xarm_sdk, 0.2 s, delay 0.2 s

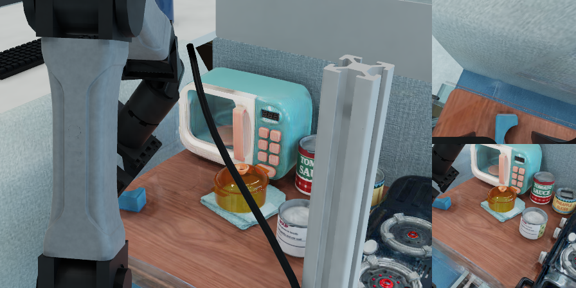R 275 225 36, -20 56 -81, 95 32 -1, 74. Camera -224 -315 511, 71 51 -48, 58 -81 0
arm.set_servo_cartesian([275.0, 224.8, 36.1, -179.1, -36.3, 108.0])
arm.set_gripper_position(850)

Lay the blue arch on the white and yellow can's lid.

arm.set_servo_cartesian([273.2, 222.9, 25.2, -179.7, -35.9, 107.3])
arm.set_gripper_position(700)
